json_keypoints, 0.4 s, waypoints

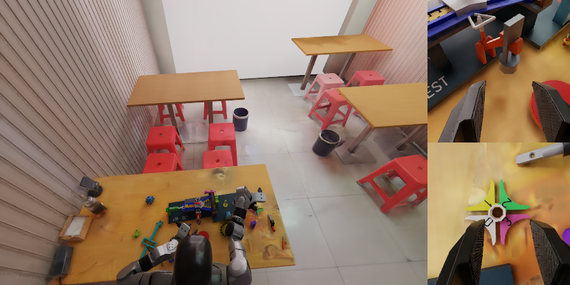R 340 -297 69, -6 -49 -87, -99 11 1, 38. L 248 54 65, 67 -55 -50, -63 -77 0, 41. Camera -74 -67 1085, 67 -2 -74, -6 -100 -3
{"right": {"points": [347.7, -238.1, 172.9, 368.8, -300.3, 68.4, 311.2, -293.8, 68.9]}, "left": {"points": [167.7, 119.6, 124.7, 228.9, 30.3, 64.7, 267.3, 77.2, 64.7]}}

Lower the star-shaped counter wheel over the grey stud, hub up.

{"right": {"points": [353.8, -227.7, 166.5, 375.7, -289.7, 61.9, 317.4, -284.3, 63.0]}, "left": {"points": [167.7, 119.6, 124.5, 228.7, 30.1, 64.7, 267.3, 77.0, 64.6]}}
